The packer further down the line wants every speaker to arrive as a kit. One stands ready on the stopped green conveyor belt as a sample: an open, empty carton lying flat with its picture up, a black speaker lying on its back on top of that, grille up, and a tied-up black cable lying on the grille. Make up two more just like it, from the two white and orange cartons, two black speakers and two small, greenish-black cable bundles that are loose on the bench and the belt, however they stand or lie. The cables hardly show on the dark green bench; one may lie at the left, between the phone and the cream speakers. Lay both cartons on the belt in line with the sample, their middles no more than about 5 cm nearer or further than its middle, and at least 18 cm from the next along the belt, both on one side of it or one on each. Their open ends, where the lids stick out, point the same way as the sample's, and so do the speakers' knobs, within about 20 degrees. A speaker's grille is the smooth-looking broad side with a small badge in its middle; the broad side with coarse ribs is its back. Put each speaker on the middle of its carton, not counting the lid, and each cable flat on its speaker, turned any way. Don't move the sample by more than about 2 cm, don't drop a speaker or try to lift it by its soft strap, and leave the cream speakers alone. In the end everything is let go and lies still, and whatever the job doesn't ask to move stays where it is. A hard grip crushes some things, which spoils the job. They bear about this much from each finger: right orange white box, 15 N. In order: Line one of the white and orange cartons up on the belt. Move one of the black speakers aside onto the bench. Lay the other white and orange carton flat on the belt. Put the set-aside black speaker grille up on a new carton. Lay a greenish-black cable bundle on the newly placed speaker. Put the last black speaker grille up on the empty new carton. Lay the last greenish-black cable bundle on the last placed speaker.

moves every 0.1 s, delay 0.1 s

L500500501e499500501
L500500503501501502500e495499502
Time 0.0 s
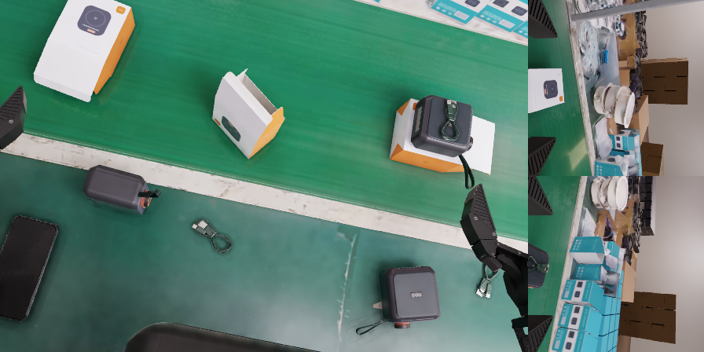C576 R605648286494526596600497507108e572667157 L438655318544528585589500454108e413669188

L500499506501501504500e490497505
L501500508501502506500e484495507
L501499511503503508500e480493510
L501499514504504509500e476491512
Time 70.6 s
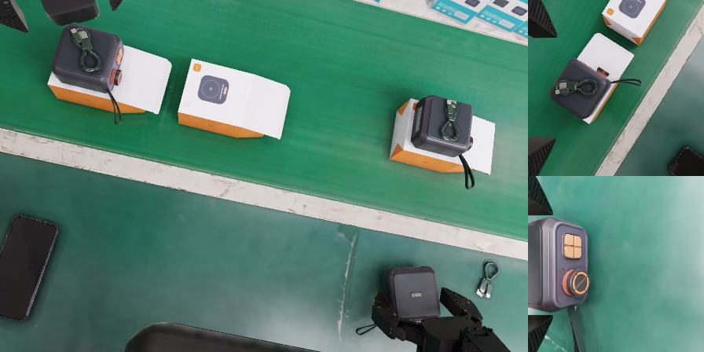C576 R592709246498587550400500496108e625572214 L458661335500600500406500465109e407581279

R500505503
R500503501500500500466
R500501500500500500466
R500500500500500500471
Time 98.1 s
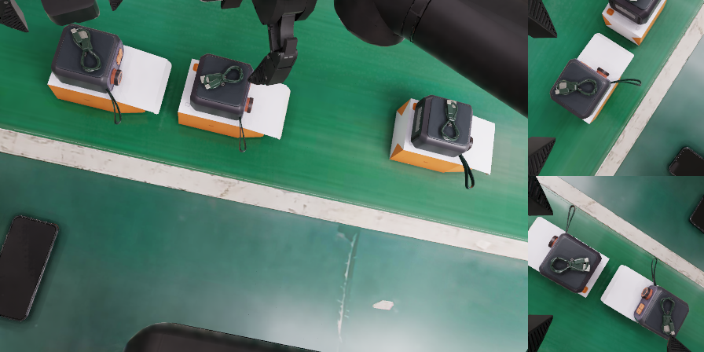C576 R513661328477597492466500594108e579577264 L458661335500600500406500465109e407581279

hold
hold
hold
hold
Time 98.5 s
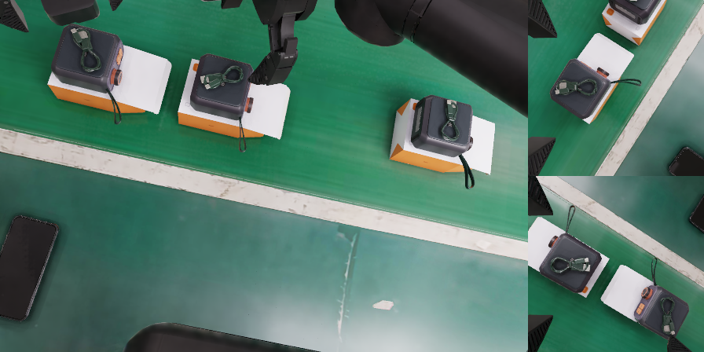C576 R513661328477597492466500594108e579577264 L458661335500600500406500465109e407581279

hold
hold
hold
hold
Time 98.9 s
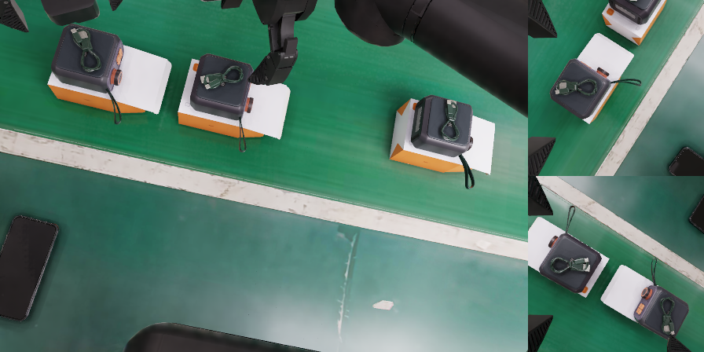C576 R513661328477597492466500594108e579577264 L458661335500600500406500465109e407581279

done
